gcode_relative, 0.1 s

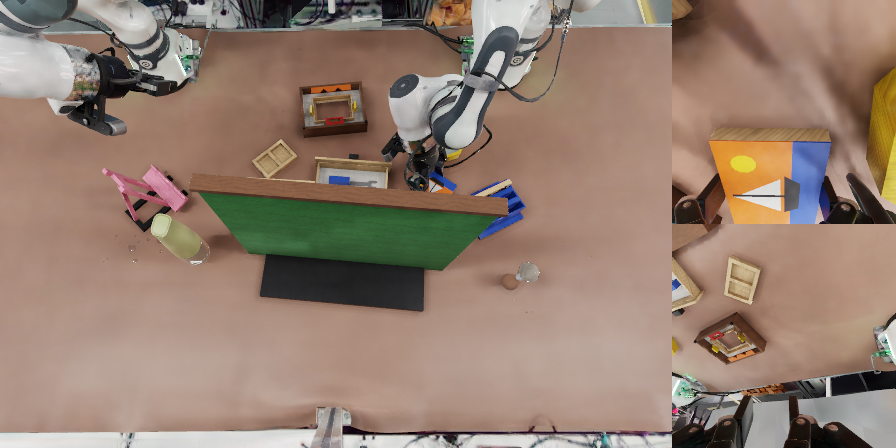R 309 -341 358, -52 39 -76, -45 -88 -15, 31. L 388 289 10, 26 34 -90, -80 60 0, 75. Camera 870 30 1042, -34 -1 -94, 0 100 -2

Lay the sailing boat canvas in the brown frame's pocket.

T1 G91 G1 X0.0 Y0.0 Z0.0 A0.0 B0.0 C0.0 S30.8
T2 G91 G1 X-0.1 Y-0.1 Z8.7 A0.0 B0.0 C0.0 S35.3
